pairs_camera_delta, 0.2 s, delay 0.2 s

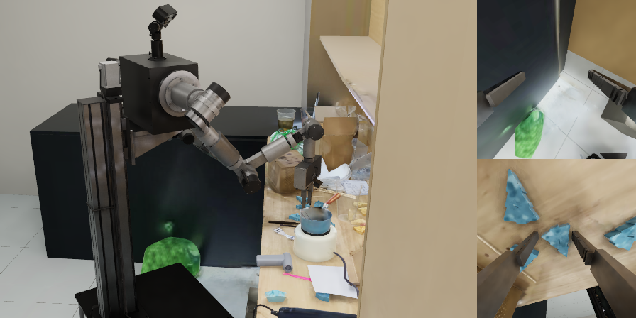R 252 170 1975, 0 94 35, -48 31 -82, 50. L -64 21 2676, 61 51 61, 54 29 -79, 92. Base. Head -39 39. Camera 852, 0 -94 -34

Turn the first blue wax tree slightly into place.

R: position x=-2 y=-31 z=-8 rotation rx=-0.4 ry=+0.6 rz=+0.8 grip=-1 | L: position x=+0 y=+0 z=+0 rotation rx=+0.0 ry=-0.1 rz=+0.1 grip=+1 | base forward=+0 left=+0 turn_left=+0.0
